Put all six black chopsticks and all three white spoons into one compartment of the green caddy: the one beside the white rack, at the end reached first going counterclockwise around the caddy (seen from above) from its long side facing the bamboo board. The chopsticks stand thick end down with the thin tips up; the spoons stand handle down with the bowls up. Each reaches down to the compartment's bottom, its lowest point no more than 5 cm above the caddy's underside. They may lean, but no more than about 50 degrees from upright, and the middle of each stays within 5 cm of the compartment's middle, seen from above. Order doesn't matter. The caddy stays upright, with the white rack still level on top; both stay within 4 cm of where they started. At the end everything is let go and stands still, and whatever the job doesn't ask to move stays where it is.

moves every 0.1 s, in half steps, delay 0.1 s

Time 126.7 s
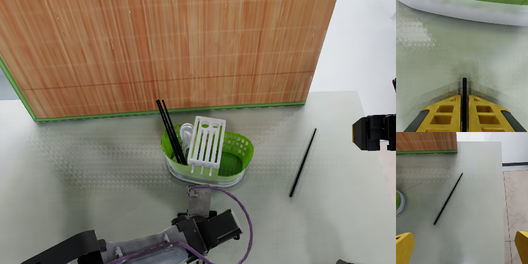C564 R590636319499587549600499504093 L498711293502586551600500497004

L499506494
L495490483495506504497
L491476473493510509497
L505470455495526513497
L519462442495540515497
L542454434500552511497
L554448438502556506497
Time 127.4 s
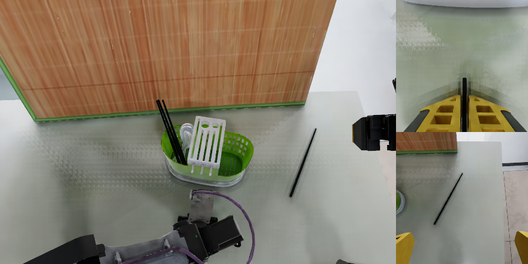C564 R590636319499587549600499504093 L498711288501587550599507486004

L566434450505552496497
L575422462506550489497
L588396478510544476497
L602370489513540464497
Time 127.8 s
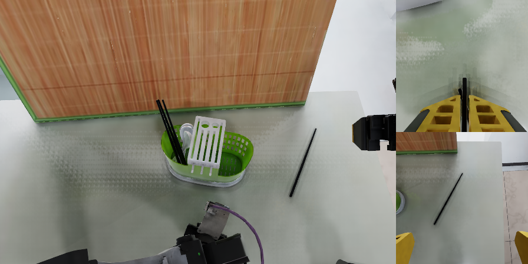C564 R590636319499587549600499504093 L504707281510586551592511463004

L588386493509530466497
L586368503511524459497
L585352512512522456497
L576370509509518459497
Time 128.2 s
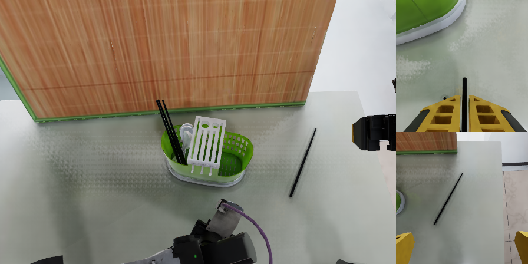C564 R590636319499587549600499504093 L511695282524582553587505452004

L571348520512516451497
L559338531514512451497
L549360527512510456497
L547338534514510451497
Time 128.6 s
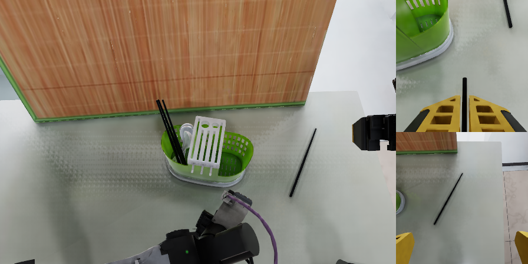C564 R590636319499587549600499504093 L517682286536575555585497448004

L540326537517510449497
L537350530514510455497
L528332536518510451497
L519322540520512450497
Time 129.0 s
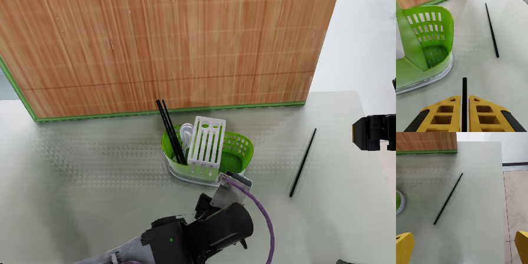C564 R590636319499587549600499504093 L518668293546567559584490447004

L517344530519510457497
L509326535524510453497
L513358516518512460497
L501342532521512458497
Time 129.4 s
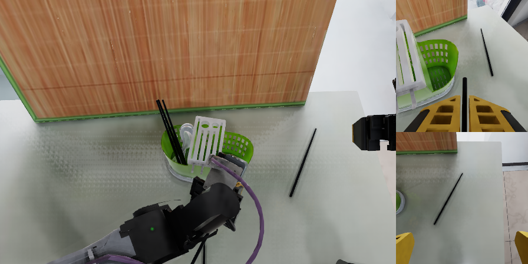C564 R590636319499587549600499504093 L517656300552558563583484446004

L488326542527510456497
L494340531526510459497
L484328533530508457497
L498356512526512463497
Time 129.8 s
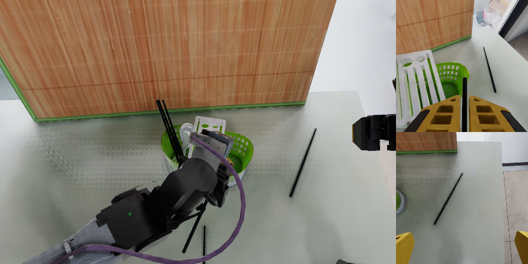C564 R590636319499587549600499504093 L512646308555550567583481447004

L490356522527510462497
L480350526530510463497
L473342533534510462497
L486352517533512464497
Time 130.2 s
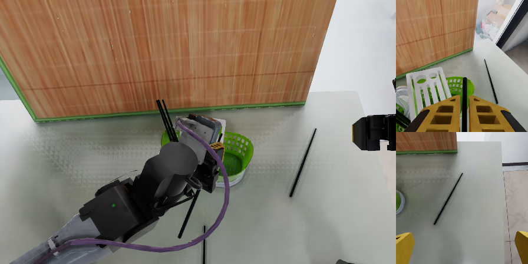C564 R590636319499587549600499504093 L507639315556543571583479447004

L488348512535514464497
L485344515541514463497
L486356513538512466497
L480348515542512465497
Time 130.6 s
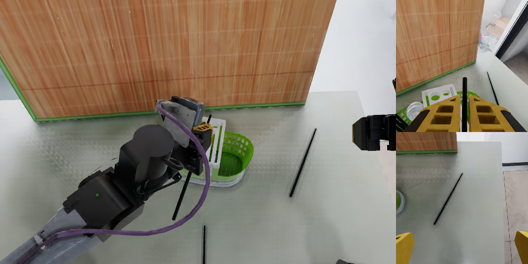C564 R590636319499587549600499504093 L501632322557534574582478447004

L477346518548512464497
L463340531553508462497
L475358513549508466497
L483374505548508471497
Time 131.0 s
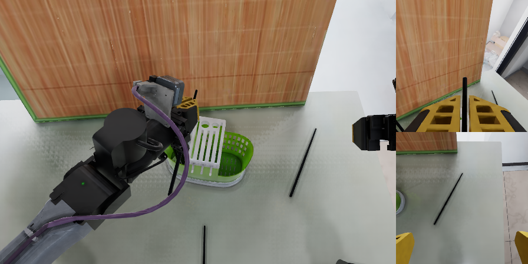C564 R590636319499587549600499504093 L495623330557520580582478447004

L489392500547508473497
L482398503547506473497
L486404497540506476497
L491414495541508478497
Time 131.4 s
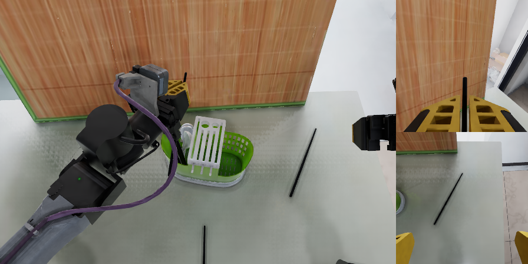C564 R590636319499587549600499504093 L491617335555505583582480447004

L497424493542508480497
L496436495540506481497
L499440494537506484497
L501442491537506484497
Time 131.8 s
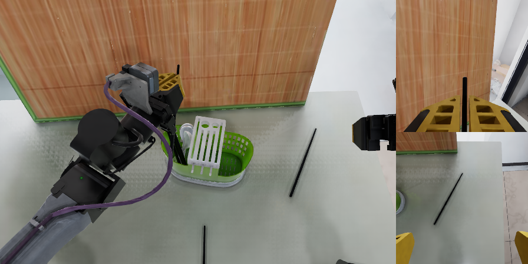C564 R590636319499587549600499504093 L488615337554494584582481446004

L502446488537506484497
L499452487537504484497
L499452487535504485497
L500448485531504487497
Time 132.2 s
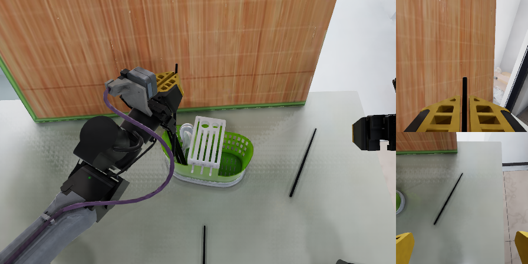C564 R590636319499587549600499504093 L487616338552485584582484446004

L501440482528506488497
L502438480523506488497
L503444481519506490497
L503452481518506492497
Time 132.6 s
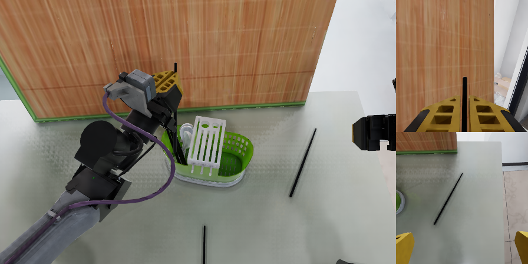C564 R590636319499587549600499504093 L487615339551479583582485445004

L504454483517506493497
L504460483515506494497
L503470486509506496497
L504476490507506497497
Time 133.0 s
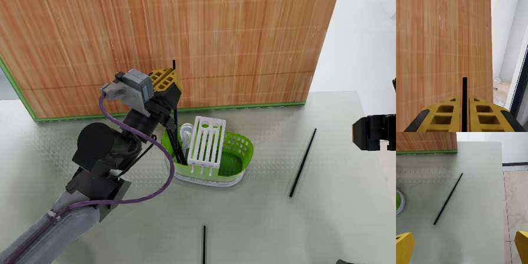C564 R590636319499587549600499504093 L487612338551474582582485444004

L505484491504504498497
L501486493
L500488496
L500488496
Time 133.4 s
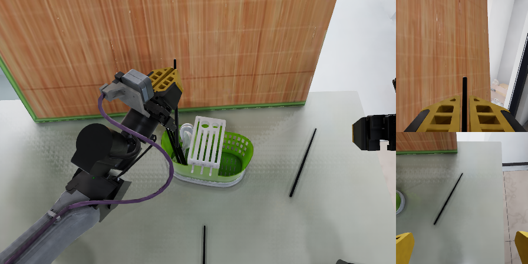C564 R590636319499587549600499504093 L487611337552473581581486443004

L500488496
L498488496
L498488496
L498490496
L498492496
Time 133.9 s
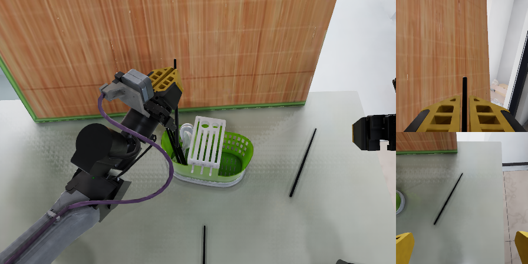C564 R590636319499587549600499504093 L487610337552472580581486443004

hold
hold
L501504502
L502506504
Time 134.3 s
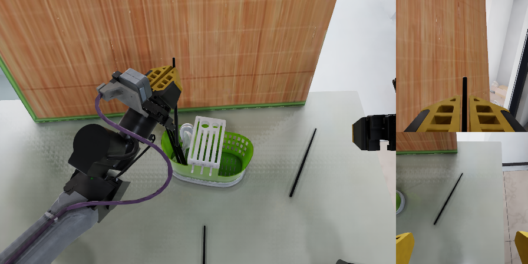C564 R590636319499587549600499504093 L487609336552471580581486442004

L500506504
L499506503
L501506502
L501506502
L501504502
hold
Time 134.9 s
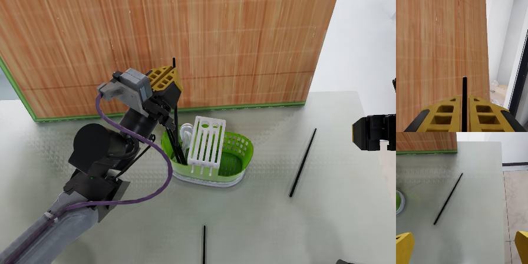C564 R590636319499587549600499504093 L487609337552472580581486443003

hold
L500510500504500498497
L497520499505500496497
L497536497508500494497
L498560496508500494497
L500580500
L502588504
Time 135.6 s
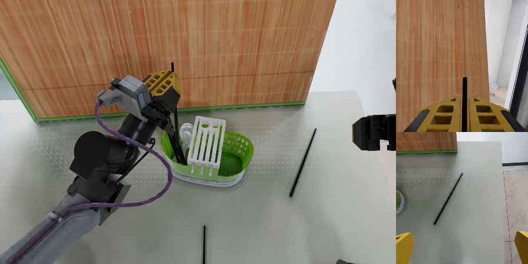C564 R590636319499587549600499504093 L486612335552468579580487442003

L502590504
L500588500
L500590500
L500594500500500500497
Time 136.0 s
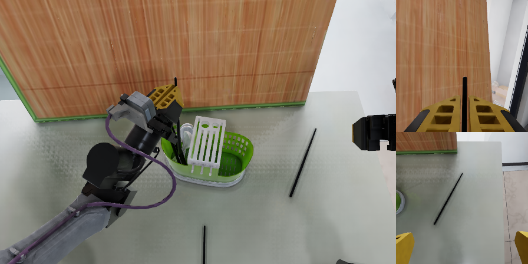C564 R590636319499587549600499504093 L487624336552468579580486442003

L500592500
L499584498498500501497
L498564496
L498554494
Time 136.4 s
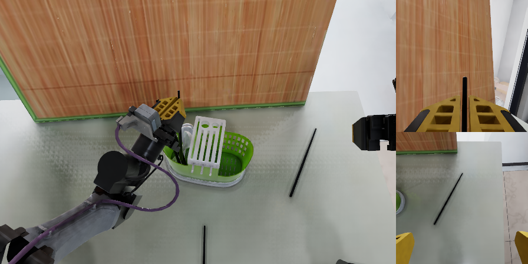C564 R590636319499587549600499504093 L488636337552470580581486442003

L498550494500500500497
L498554494
L496556495
L496552495
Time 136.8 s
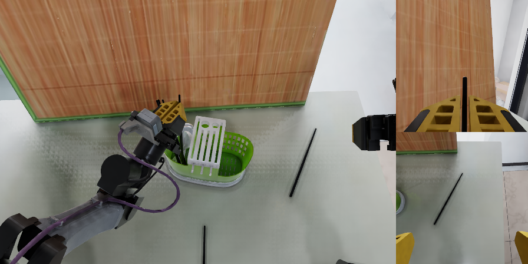C564 R590636319499587549600499504093 L488640337552469580581486442003

L498550494
L498548494496500502497
L498548494
L496548495
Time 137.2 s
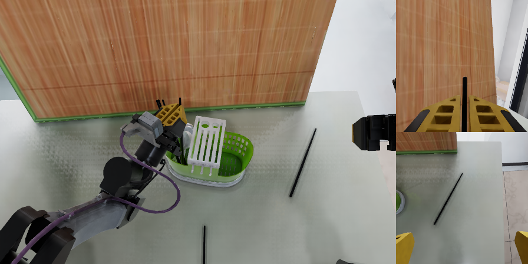C564 R590636319499587549600499504093 L488643338552469580580486442003

L495544493494500502497
L495540493494500502497
L497534493
L497534493
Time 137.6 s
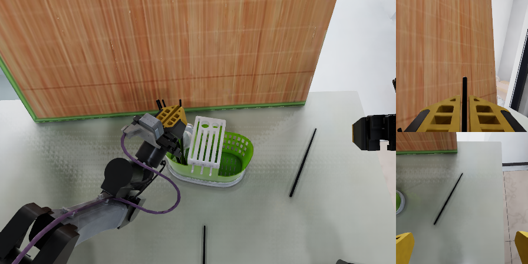C564 R590636319499587549600499504093 L488645338552470580581486442003

L495534493
L495534493
L498530496
L499516498
L499504498
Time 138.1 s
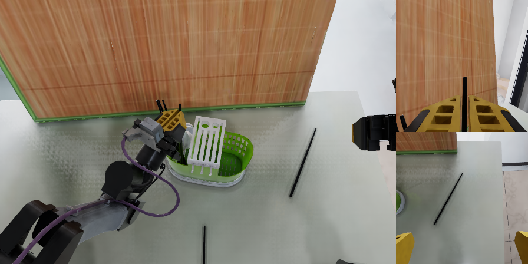C564 R590636319499587549600499504093 L487648337552472580581486442003

hold
hold
hold
hold
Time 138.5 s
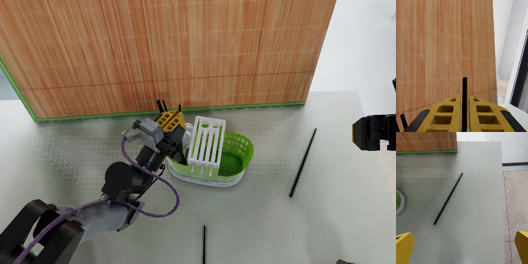C564 R590636319499587549600499504093 L487648337552471580581486442003

L500502500498500501523
L500502500498500501523
L500502500498500501516
hold
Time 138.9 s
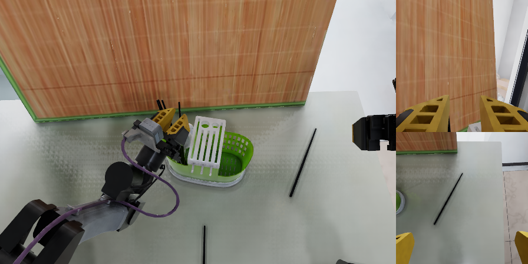C564 R590636319499587549600499504093 L487649337552471580581486442025

hold
hold
L493502490
L487500479
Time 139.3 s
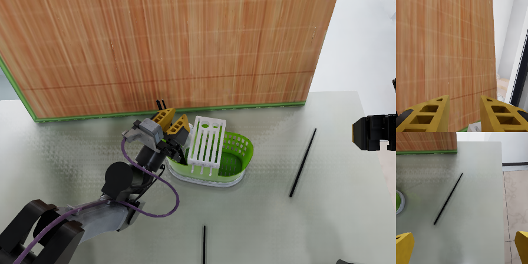C564 R590636319499587549600499504093 L487649337552472580581486442025

L485516465484506504500
L487518453474512505500
L504490457470518500500
L525472468466522497500
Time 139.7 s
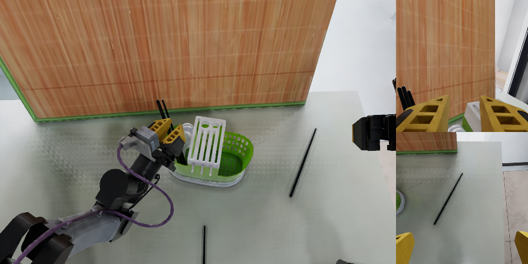C564 R590636319499587549600499504093 L485652331555480581580483442025

L547470478462522499500
L564468482459522500500
L574466475460522502500
L571470468458520505500
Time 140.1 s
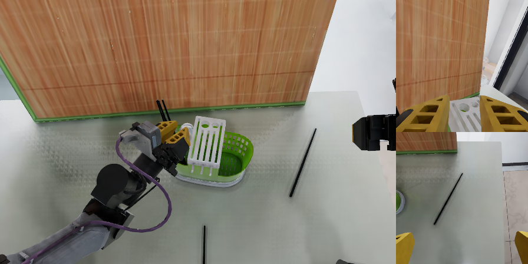C564 R590636319499587549600499504093 L490647327562491578574473439025

L567478458457516507500
L562482452456512510500
L555488446458508514500
L546490444461504515500
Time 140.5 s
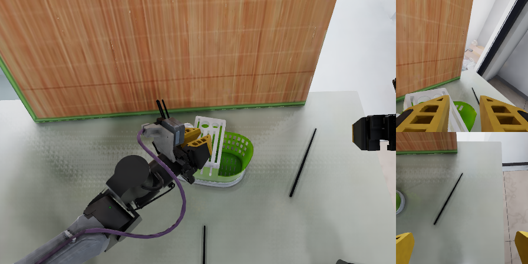C564 R590636319499587549600499504093 L503644320571508570567463436025

L533498440461500516500
L525500437464498517500
L518504436465496519500
L514504435467494519500
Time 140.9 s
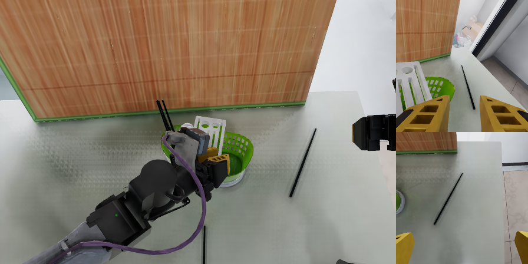C564 R590636319499587549600499504093 L512647309573529562568457440025

L506508437468492518500
L501512436471490519500
L496520439472488521500
L495522441472488521500
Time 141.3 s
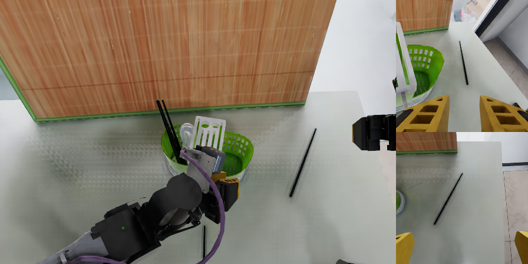C564 R590636319499587549600499504093 L515652297570547555572455447025

L491528447473486523500
L488536451473486523500
L487548453473484524500
L483556455474484526500
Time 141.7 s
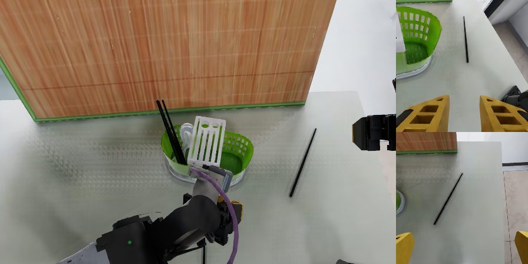C564 R590636319499587549600499504093 L516658287563561548577456455025

L481556460475484528500
L480554463477484527500
L478554468477482527500
L478556468477482527500
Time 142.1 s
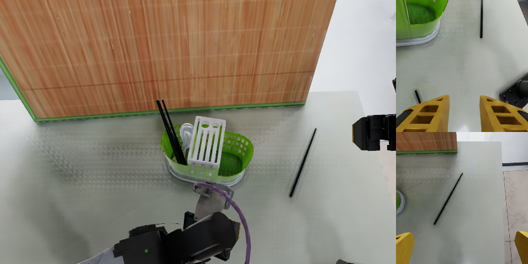C564 R590636319499587549600499504093 L514670279552576540585461464025

L473558472478484529500
L471560473478484529500
L470560476477486532500
L470564476473488533500
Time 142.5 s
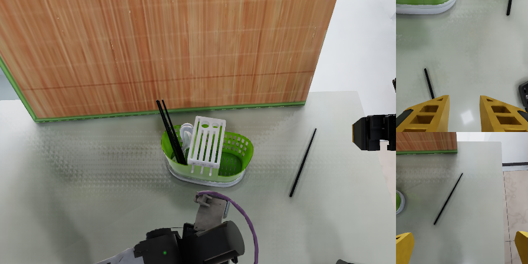C564 R590636319499587549600499504093 L510681275537587533592470474025

L468566481469488535500
L468562485468488533500
L475538491476490525500
L473530503475490524500
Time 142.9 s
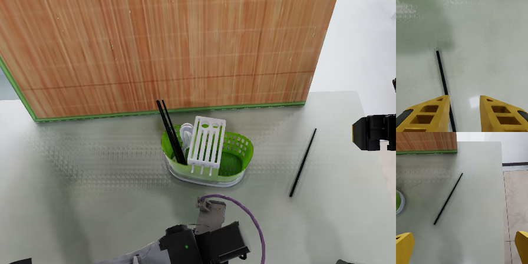C564 R590636319499587549600499504093 L507693272521595523597483482025

L475524508475490524500
L476526510475490524500
L476522510477490523500
L478514509479492518500
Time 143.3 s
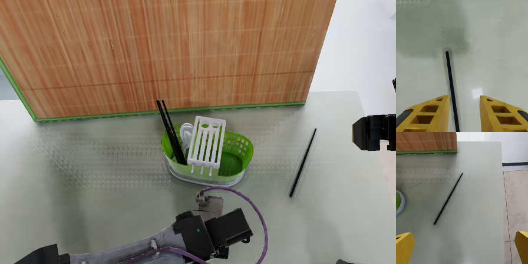C564 R590636319499587549600499504093 L505699274512598514599489489025

L481506512482494514500
L481502510484494513500
L482504508485498515500
L482504508485498515500
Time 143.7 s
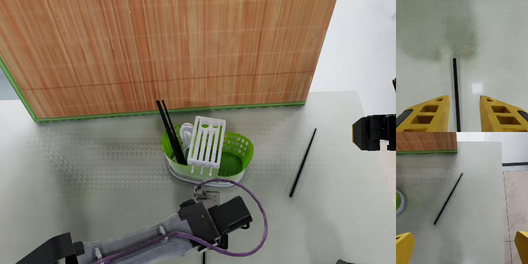C564 R590636319499587549600499504093 L504701277508599508600492494025

L482504508483498516500
L482502503487500514500
L482498499488502512500
L482496494489504511500
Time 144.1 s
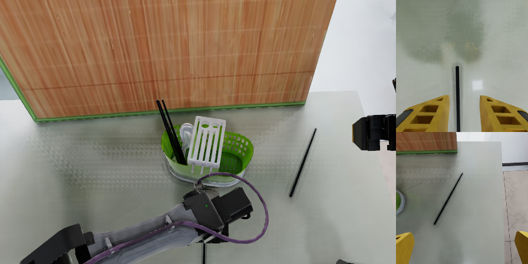C564 R590636319499587549600499504093 L503702279505600504600495497025

L484494494491504510500
L485494495493502509500
L485494495493502509500
L485496495493502509500
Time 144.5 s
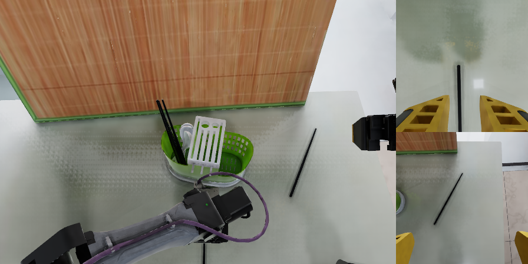C564 R590636319499587549600499504093 L503702279505600503600495497025

L487500495495502509500
L489502494496502506500
L493500494
hold
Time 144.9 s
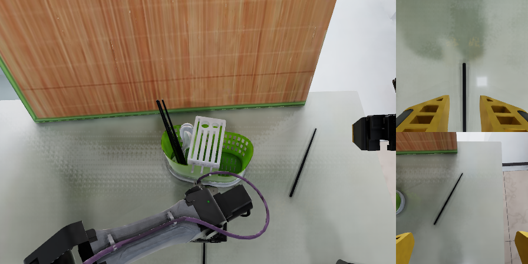C564 R590636319499587549600499504093 L501702279501600501600499496025

hold
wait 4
L508514503503498497500
L513528505
L514530507
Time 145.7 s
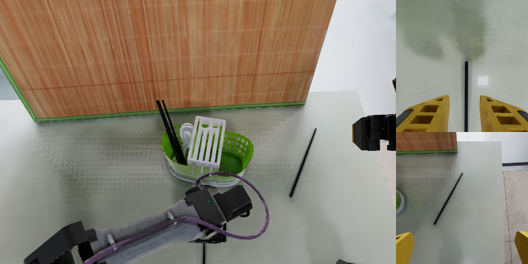C564 R590636319499587549600499504093 L501702278501600500600499496025

L508538503
L504540500
L499540498
L498540496
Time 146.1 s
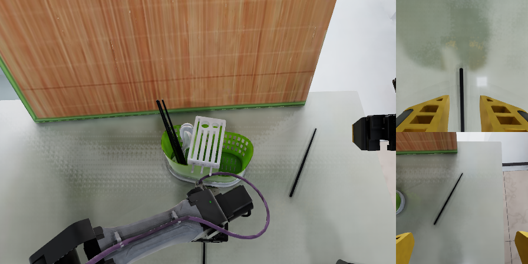C564 R590636319499587549600499504093 L502705279502600501600498496025

L498534496
L499532498
L498532496500498500500
L496536495
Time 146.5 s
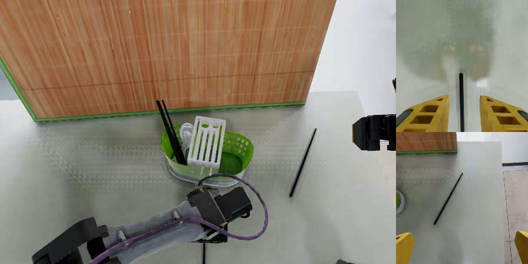C564 R590636319499587549600499504093 L502708279502600501600498496025

L494536496
L494530496
L496524495
L497520497
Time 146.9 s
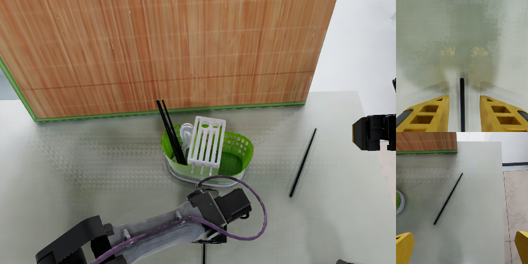C564 R590636319499587549600499504093 L502710279501600501600499496025

L496520495
L494520496
L494520496
L496516495
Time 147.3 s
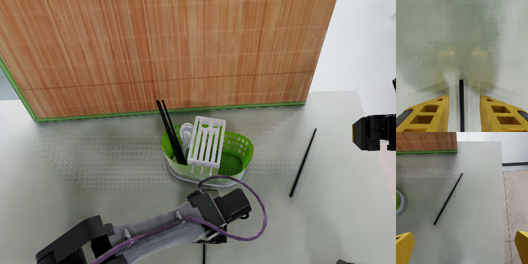C564 R590636319499587549600499504093 L502711279502600501600498496025

L499508498
hold
hold
L499502498498498501474
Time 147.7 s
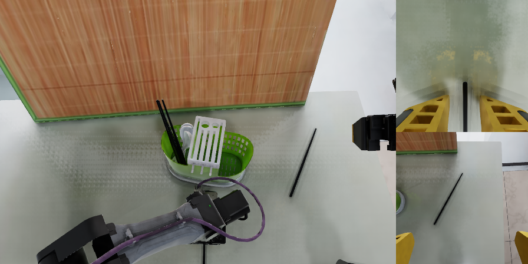C564 R590636319499587549600499504093 L501712279501600500600499496025

L499502498498498501474
L502502499500498500492
hold
hold
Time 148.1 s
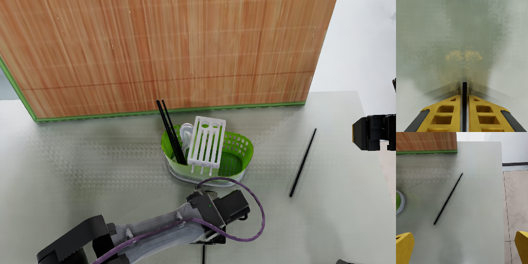C564 R590636319499587549600499504093 L501712279501600500600499496003

hold
L496486495500506504497
L490468491499512507497
L495458487501526506497
L501448482503542507497
L511444480506552504497
L514444483510556502497
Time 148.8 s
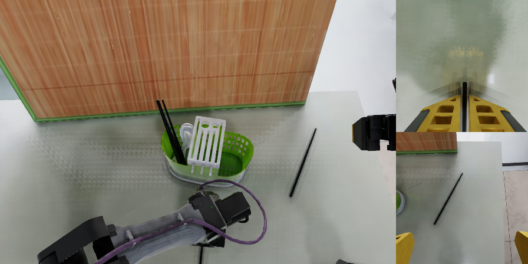C564 R590636319499587549600499504093 L501711276498600499599502486003

L511446489512558503497
L508442494516558502497
L513436501519558498497
L516430506523558497497
